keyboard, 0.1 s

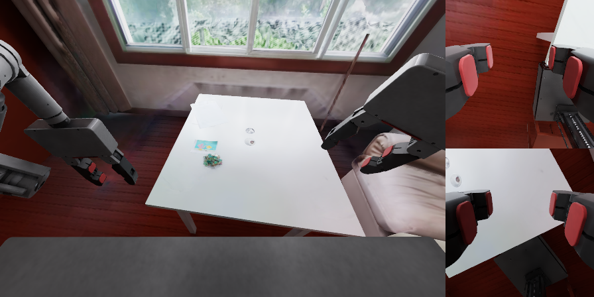R 401 377 311, 1 96 27, 76 17 -63, 106. L -429 543 315, 1 100 -1, 100 -1 -1, 106. Base. Camera 665, 0 75 67, 100 0 0

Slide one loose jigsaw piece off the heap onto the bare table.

B 3 0 0.3
